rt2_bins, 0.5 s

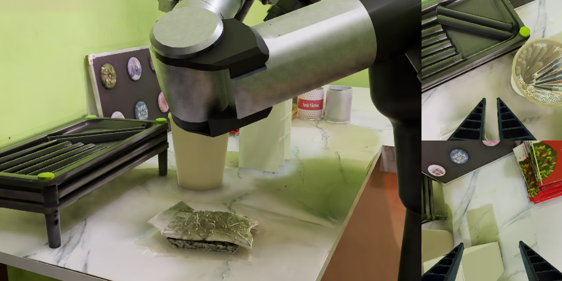R 421 -314 236, 54 29 -79, -10 -91 -40, 70. L 400 122 215, 59 -20 -78, -33 -94 -1, 16. Camera -77 886 383, 45 -85 -28, -88 -47 1

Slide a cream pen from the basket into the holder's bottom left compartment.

0 123 154 136 147 160 102 82 112 71 127 141 170 127 220
